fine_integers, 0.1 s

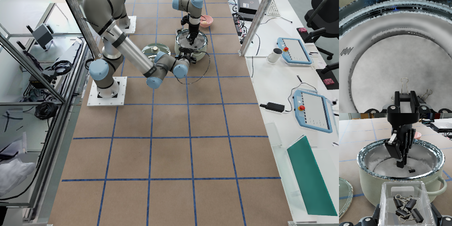R 549 -188 148, 20 87 -46, 97 -22 0, 64. L 599 5 102, -1 0 -100, 66 75 -1, 18. Camera 429 -1113 1015, 0 48 -88, 100 0 0
54931,-18810,14836,-17534,-13962,-10689,6396,59855,466,10165,-11045,-29317,66,1814

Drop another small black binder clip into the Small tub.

54949,-18802,14860,-17536,-13959,-10688,2418,58717,-2860,18008,-11036,-29383,64,0
